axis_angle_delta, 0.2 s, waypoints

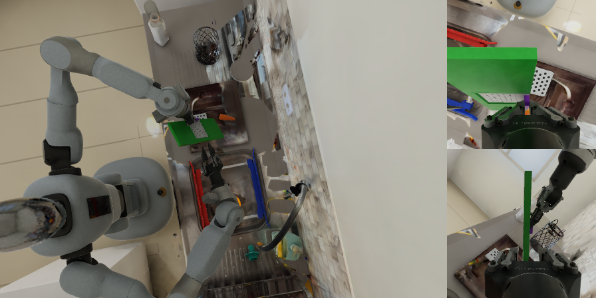R 504 149 222, -12 94 -32, 73 30 61, 36. L 475 271 210, 17 -8 -98, -30 95 -13, 9. Camera 537 16 1456, 3 9 -100, 98 -19 1

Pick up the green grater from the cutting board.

right position: -0.5 1.4 -0.7; rotation: 0.14 0.66 0.74 0.4; gripper: 3.6
left position: 0.0 0.0 0.0; gripper: 0.0
